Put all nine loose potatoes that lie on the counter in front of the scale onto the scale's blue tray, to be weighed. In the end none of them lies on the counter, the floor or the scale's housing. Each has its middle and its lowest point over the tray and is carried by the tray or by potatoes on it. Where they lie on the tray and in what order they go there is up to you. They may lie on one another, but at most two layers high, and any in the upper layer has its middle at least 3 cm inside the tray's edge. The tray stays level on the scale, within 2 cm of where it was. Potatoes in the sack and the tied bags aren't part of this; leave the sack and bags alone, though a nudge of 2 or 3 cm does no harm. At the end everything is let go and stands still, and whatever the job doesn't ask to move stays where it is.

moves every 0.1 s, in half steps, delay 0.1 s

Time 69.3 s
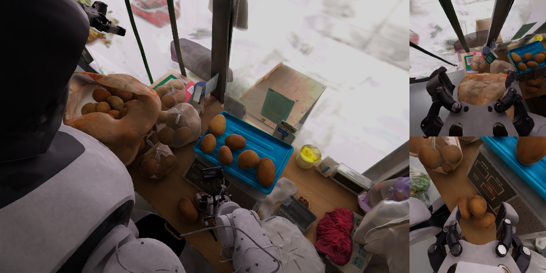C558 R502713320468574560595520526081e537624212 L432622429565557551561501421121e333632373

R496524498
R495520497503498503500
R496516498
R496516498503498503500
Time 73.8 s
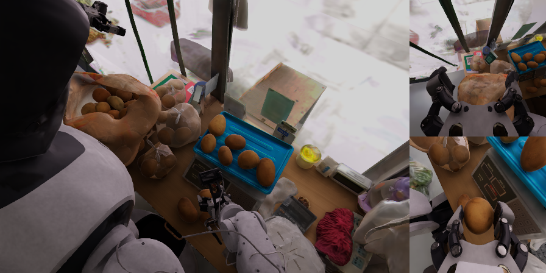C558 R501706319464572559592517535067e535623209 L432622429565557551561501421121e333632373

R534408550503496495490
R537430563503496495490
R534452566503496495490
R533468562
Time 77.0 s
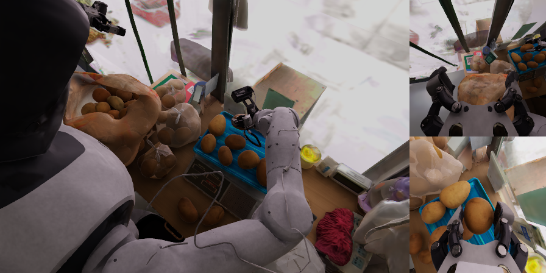C558 R532698392465573559588504546067e538632275 L432622429565557551561501421121e333632373

R494526502
R494520502
R495518504
R495520504
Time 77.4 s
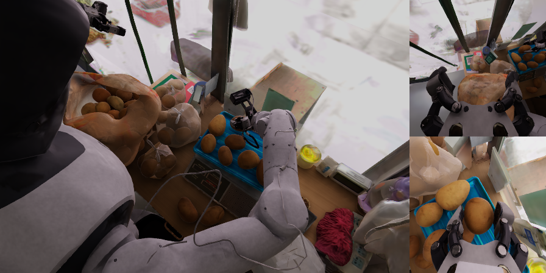C558 R532701393465573559589505546067e537634277 L432622429565557551561501421121e333632373

R494520502
R496518501
R497512500500500500516
R499510498500500500516
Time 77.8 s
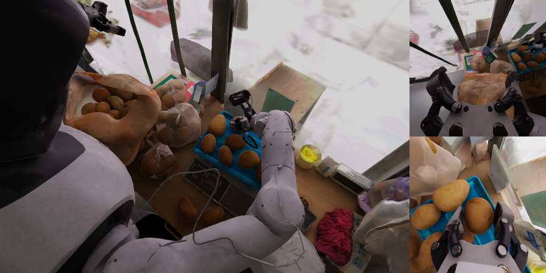C558 R531703394465573559589505546068e536635278 L432622429565557551561501421121e333632373

R499508498499500498514
R499510496
R499508496
R499508496
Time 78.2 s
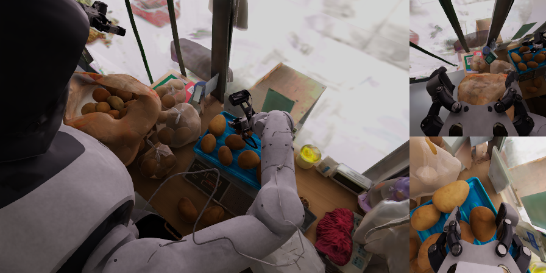C558 R531703394465572560589504546082e536635278 L432622429565557551561501421121e333632373

R500508497
R500506497
hold
hold
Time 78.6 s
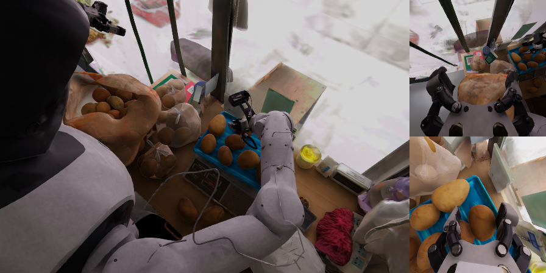C558 R531704393466573559589504546082e536635278 L432622429565557551561501421121e333632373

hold
R503474492
R510448484
R502422466497498497500
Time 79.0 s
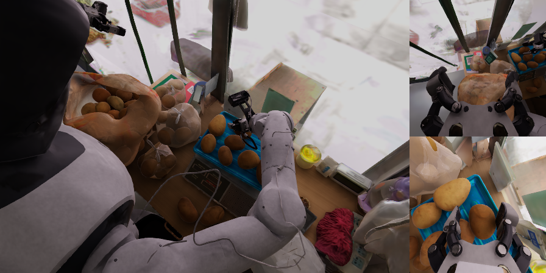C558 R531702392465574558588505547082e538634276 L432622429565557551561501421121e333632373

R493414453493496495500
R475442445496496495500
R467474444499498496500
R460496437495496497500
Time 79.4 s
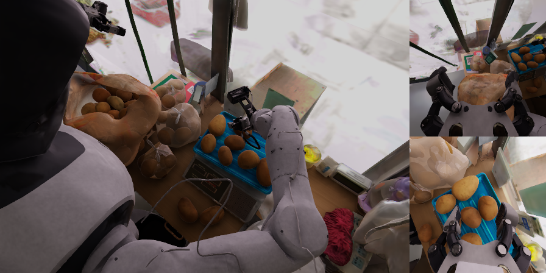C558 R529691382467577555588504547082e543628266 L432622429565557551561501421121e333632373

R473496454495496497500e507508462
R473498457497498497500e504510462
R466500450497498497500
R460506437495496497500
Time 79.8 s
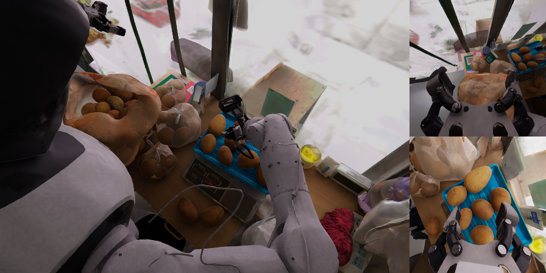C558 R521691370468580551587503549082e545628256 L432622429565557551561501421121e333632373

R473504457
R472506456495498497518
R467508447493498495518
R459508438495496497511
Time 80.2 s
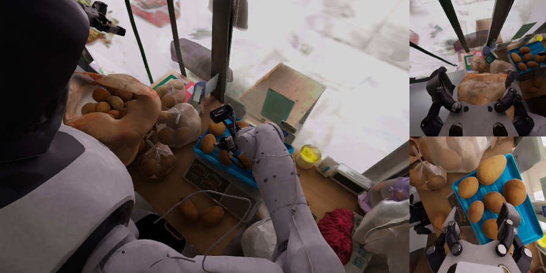C558 R515693360470583547586503550098e545628248 L432622429565557551561501421121e333632373

R473506457
R473508454495498497500e496510469
R468510446493498495500e495510464
R457510439495496497500
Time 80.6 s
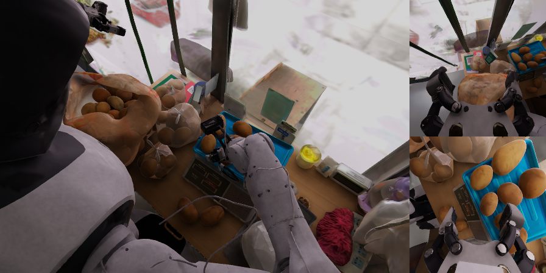C558 R509695351471585543586503551099e545628243 L432622429565557551561501421121e333632373

R471506459
R471510459496498498500
R468514448495498497500
R459520438493496495500
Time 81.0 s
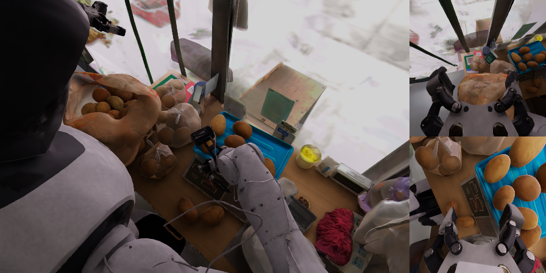C558 R503697341472587540585503553099e544629237 L432622429565557551561501421121e333632373

R473514457
R471516459496498498500
R469522450495498497500
R458530441492496497500
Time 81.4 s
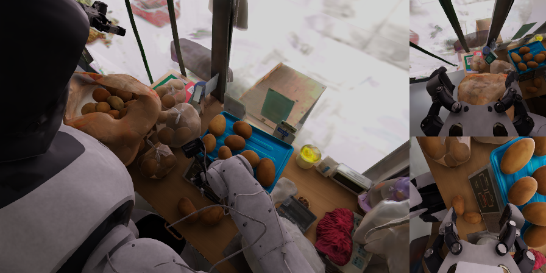C558 R497701331474589537584502554099e543629232 L432622429565557551561501421121e333632373

R471522459
R473526463496498498500e493516483
R470536457495498497500e491520484
R461544449493498498500
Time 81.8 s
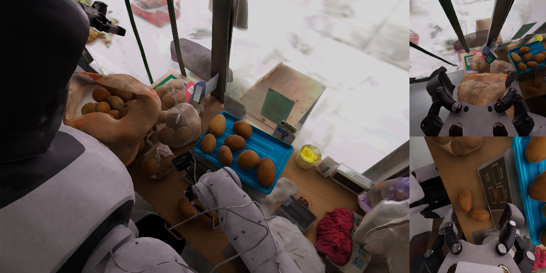C558 R491707322476591533583502555099e542631229 L432622429565557551561501421121e333632373

R474530464
R476540470494498500500
R482550476495498497500
R475554474493496498500
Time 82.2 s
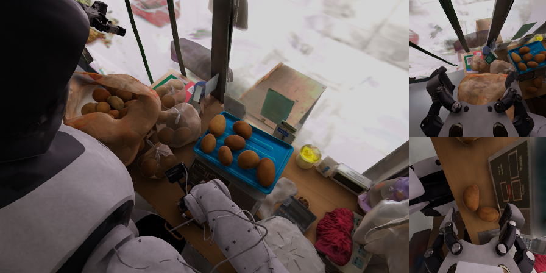C558 R486717314478593529583502556099e541634227 L432622429565557551561501421121e333632373

R479544479496496498500
R487524488
R493522495497500500500
R496524501
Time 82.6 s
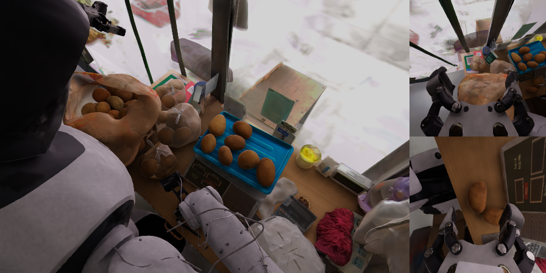C558 R483723311479594526582502557099e541637229 L432622429565557551561501421121e333632373

R494526500497498500500
R496522498
R498518501
R497516500499500498500
